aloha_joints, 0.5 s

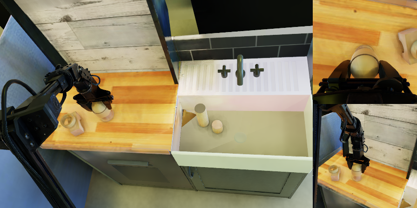R joints 21 29 9 3 49 9, 338 133 148, 1 2 -100, -18 98 2, 48. Camera 7 -250 803, 44 29 -85, 16 -96 -24
[0.372, 0.512, 0.157, 0.044, 0.857, 0.164, 0.86]

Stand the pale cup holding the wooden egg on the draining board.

[0.371, 0.441, 0.148, 0.039, 0.949, 0.168, 0.09]
